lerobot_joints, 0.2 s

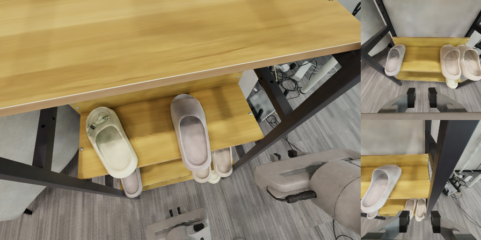R joints 9 -38 -2 -94 -6 96 51, 343 -241 818, 65 -1 -76, -1 -100 0, 31. L joints -6 -64 -29 -149 -7 124 16, 285 40 515, 64 4 -77, 6 -100 -1, 20. Camera 290 12 1216, 44 -9 -89, -22 -98 -1
{"right_j1.pos": 8.6, "right_j2.pos": -38.0, "right_j3.pos": -2.0, "right_j4.pos": -93.9, "right_j5.pos": -6.1, "right_j6.pos": 95.8, "right_j7.pos": 50.6, "right_grip.pos": 40, "left_j1.pos": -5.7, "left_j2.pos": -63.6, "left_j3.pos": -29.1, "left_j4.pos": -148.8, "left_j5.pos": -7.4, "left_j6.pos": 123.9, "left_j7.pos": 16.1, "left_grip.pos": 25}

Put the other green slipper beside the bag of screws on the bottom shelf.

{"right_j1.pos": 8.7, "right_j2.pos": -38.3, "right_j3.pos": -2.6, "right_j4.pos": -94.0, "right_j5.pos": -6.0, "right_j6.pos": 95.5, "right_j7.pos": 49.8, "right_grip.pos": 41, "left_j1.pos": -4.2, "left_j2.pos": -63.5, "left_j3.pos": -27.1, "left_j4.pos": -144.3, "left_j5.pos": -6.2, "left_j6.pos": 120.0, "left_j7.pos": 17.0, "left_grip.pos": 27}
